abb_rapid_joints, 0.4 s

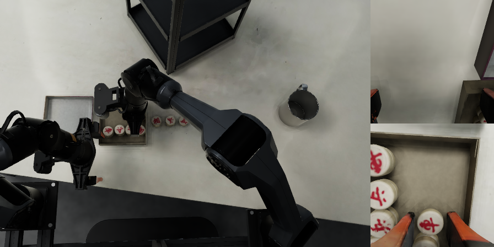R joints 47 133 -98 10 57 -53, 258 95 15, -5 15 -99, 99 17 -3, 35. L joints -33 73 -20 -30 36 -103, 127 157 29, 6 -31 -95, 99 12 2, 100. Camera -2 0 858, 28 -6 -96, 11 -99 9
T_ROB_R: MoveAbsJ [47.1,132.5,-98.0,10.3,56.8,-53.5], vmax, fine, tool0;
T_ROB_R: g_MoveTo 34.6;
T_ROB_L: MoveAbsJ [-32.9,72.9,-19.8,-29.7,36.2,-102.6], vmax, fine, tool0;
T_ROB_L: g_MoveTo 99.8;

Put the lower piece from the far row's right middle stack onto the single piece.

T_ROB_R: MoveAbsJ [47.2,132.6,-98.2,10.2,56.8,-53.3], vmax, fine, tool0;
T_ROB_R: g_MoveTo 15.1;
T_ROB_L: MoveAbsJ [-32.9,74.4,-20.6,-29.4,37.1,-102.9], vmax, fine, tool0;
